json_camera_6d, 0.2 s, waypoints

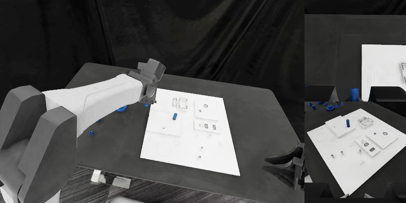R 367 202 414, -58 -12 80, 74 -50 46, 30. L -25 -2 601, 2 -4 100, 99 15 -1, 12. Camera 548, 5 -61 -79
{"right": {"position": [0.367, 0.202, 0.414], "rotation": [-0.345, -0.861, -0.375, 0.736, -0.496, 0.461], "gripper": 0.030}, "left": {"position": [-0.025, -0.002, 0.601], "rotation": [0.147, -0.988, -0.039, 0.989, 0.147, -0.011], "gripper": 0.012}}

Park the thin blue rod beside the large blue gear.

{"right": {"position": [0.367, 0.201, 0.415], "rotation": [-0.342, -0.861, -0.377, 0.736, -0.494, 0.462], "gripper": 0.030}, "left": {"position": [-0.105, 0.014, 0.564], "rotation": [0.110, -0.992, -0.069, 0.993, 0.112, -0.025], "gripper": 0.000}}
